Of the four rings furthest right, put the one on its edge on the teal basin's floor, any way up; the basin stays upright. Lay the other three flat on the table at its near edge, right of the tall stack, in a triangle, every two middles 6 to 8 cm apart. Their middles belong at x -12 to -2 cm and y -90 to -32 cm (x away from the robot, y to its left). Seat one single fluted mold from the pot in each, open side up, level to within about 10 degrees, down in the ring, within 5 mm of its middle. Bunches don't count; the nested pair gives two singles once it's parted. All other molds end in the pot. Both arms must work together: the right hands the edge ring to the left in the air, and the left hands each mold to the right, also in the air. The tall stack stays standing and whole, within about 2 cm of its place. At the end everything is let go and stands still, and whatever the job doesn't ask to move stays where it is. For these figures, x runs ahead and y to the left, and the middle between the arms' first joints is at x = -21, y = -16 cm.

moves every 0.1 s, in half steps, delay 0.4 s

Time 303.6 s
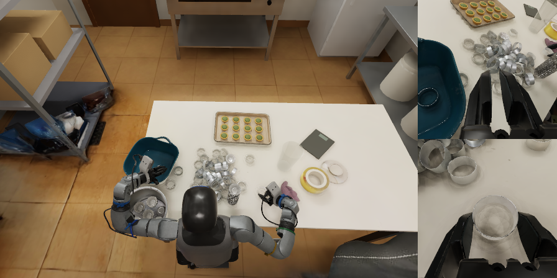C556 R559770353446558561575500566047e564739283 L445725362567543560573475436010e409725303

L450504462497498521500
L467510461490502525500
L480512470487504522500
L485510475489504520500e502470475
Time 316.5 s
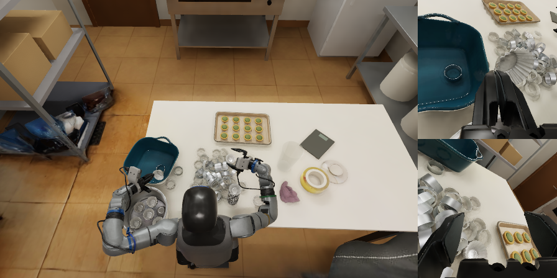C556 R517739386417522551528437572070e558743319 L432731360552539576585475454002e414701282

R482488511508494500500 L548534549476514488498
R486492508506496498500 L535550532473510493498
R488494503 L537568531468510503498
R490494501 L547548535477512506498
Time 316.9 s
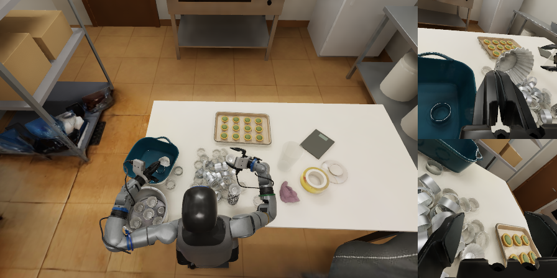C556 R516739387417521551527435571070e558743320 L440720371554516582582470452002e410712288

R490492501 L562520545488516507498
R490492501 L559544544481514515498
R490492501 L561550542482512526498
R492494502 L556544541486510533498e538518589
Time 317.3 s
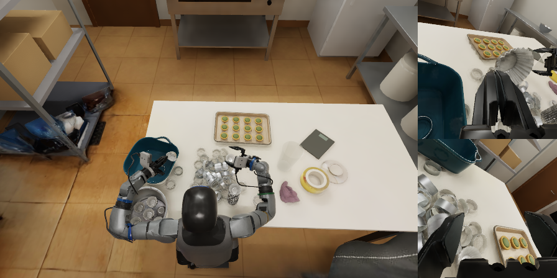C556 R515738388416521551526434571070e557743321 L448721378562517577576463447002e409721300

R496496501 L554534539490510534498e546508585
L550524540495510535498
L547518543497510534498
L552520538495508535498
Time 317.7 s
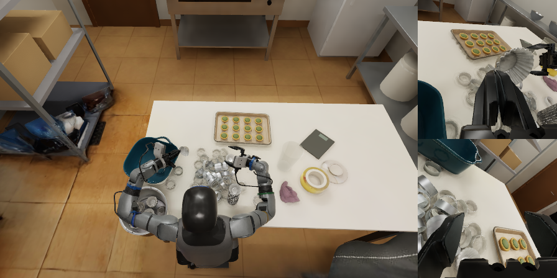C556 R514738388416521550526434570070e557743322 L463723385570525567571464440002e414723317

L554524533493504537498
L542520526494500533498
L543522520494498533498
L547524514493496535498
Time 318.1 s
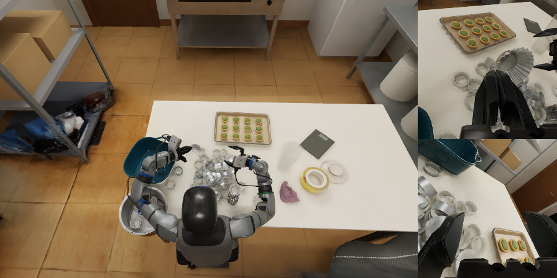C556 R514737388416520550525433570070e557743322 L474727391571538560570472434002e422723330

L542518509494496531498
L530514511495494526498
L524510512496494524498
L528506511497496521498
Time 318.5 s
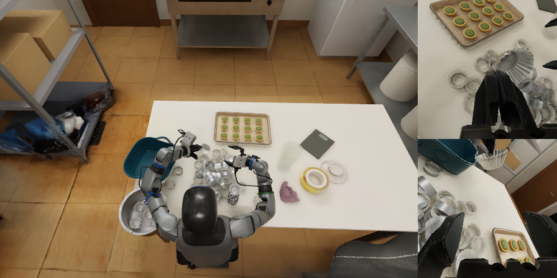C556 R514737388416520550525433570070e557743322 L487733395564556553572482432002e434718339

L516500512499494519498
L509498512500494516498
L507494511502496514498
L505492511503496512498
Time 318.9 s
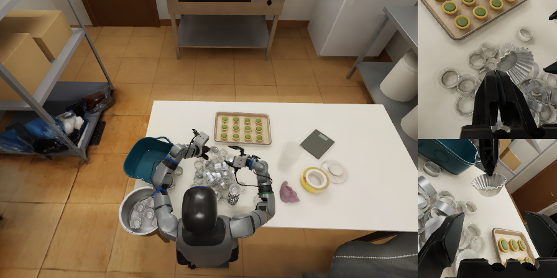C556 R514737388416520550525433570070e557743322 L496738395554569548573489433002e446714344

L503490512505496509498
L501488510504498507498
L501486510506498507498
L501486510506498507498
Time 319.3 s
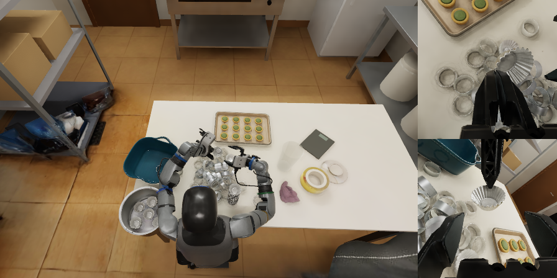C556 R514737388416520550525433570070e557743322 L499740396547575546575493434002e453711344

L503486510506498507498
L499484511508498506498
L495482512507498504498
L492480510509498502498
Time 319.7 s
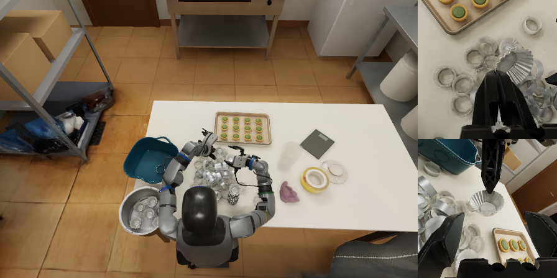C556 R514737388416520550525433570070e557743322 L501742396544577545575495435002e457710344

L494480510509498502498
L496478509508498500498
L496480507506498500498
L496484507
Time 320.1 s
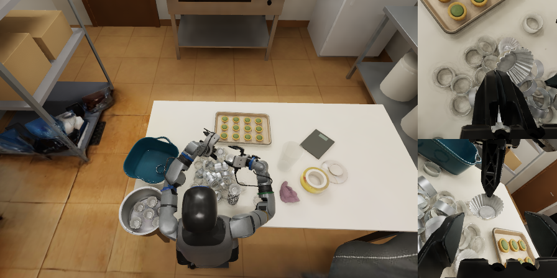C556 R514737388416520550525433570070e557743322 L502742396543579545576496435002e459709344

L497490505
L497496503
hold
hold
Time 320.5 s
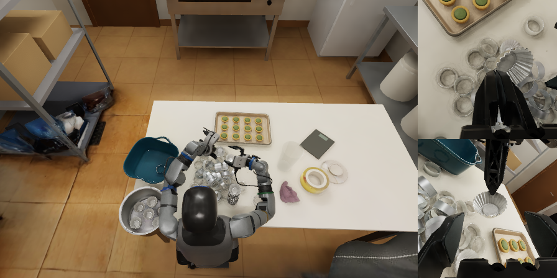C556 R514737388416520550525433570070e557743322 L502741396542578547576497435002e459708344

hold
hold
R491502505
R482504511501498502500
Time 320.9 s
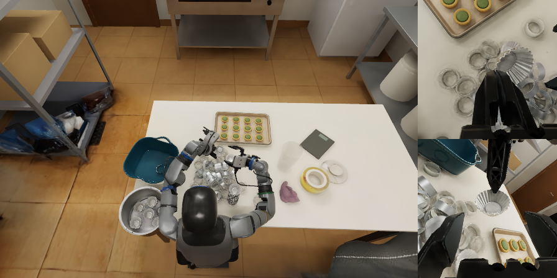C556 R514737388416520550525433570070e557743322 L501740397542577547576498435002e459708344

R476508517
R476512519
R477512516500500500500
R483510513
R486506510
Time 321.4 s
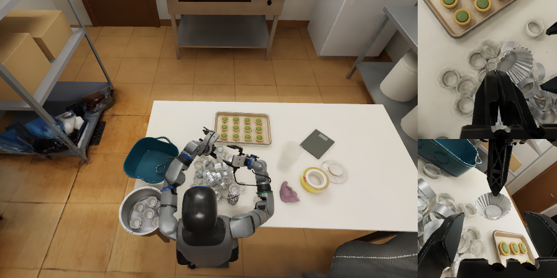C556 R512737389415519549525433570070e555743323 L501740397542577548576498435002e459708344

R486506510502500499500
R486504510
R486506510502498501500
R489504507
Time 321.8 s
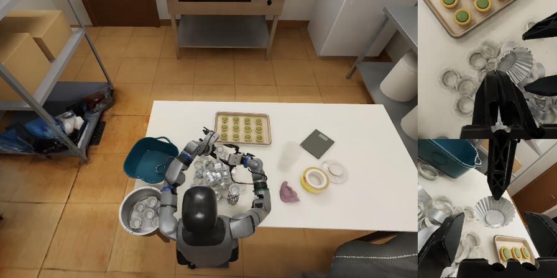C556 R508739392415519548525433570070e553743326 L501740397542577548576498435002e459708344

R493502504500500500470
R497500503500500500470
R497500503500500500483
R498500501500500500490
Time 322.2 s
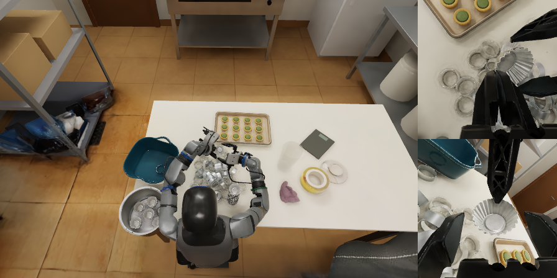C556 R506740393414518548525433570070e551744327 L501740397542577547576498435001e459708344

R498500501500500500490
R498500501500500500490
hold
hold
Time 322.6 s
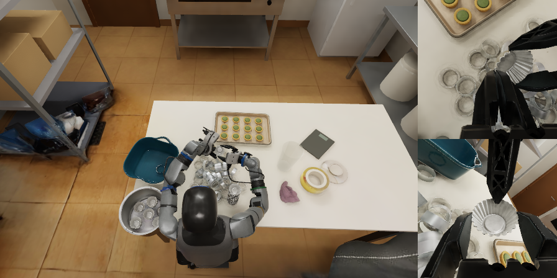C556 R505740394414518548525433570051e550744328 L501740397542577547576498435001e459708344

hold
hold
L502498499500502500514
L502498499500502500511
L500500500501500502506
L497500503
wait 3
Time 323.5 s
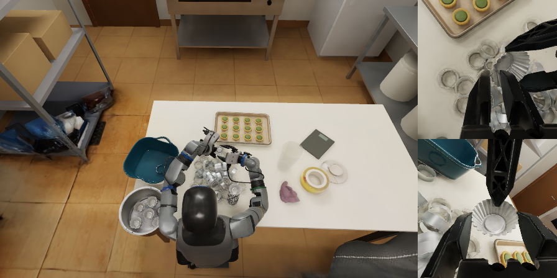C556 R505740394414518548525433570051e550744328 L502740397543577547576498435011e459708344

hold
R503506505 L497490490
R506512509 L495480483
R532526497493508504490 L490468470499504488500
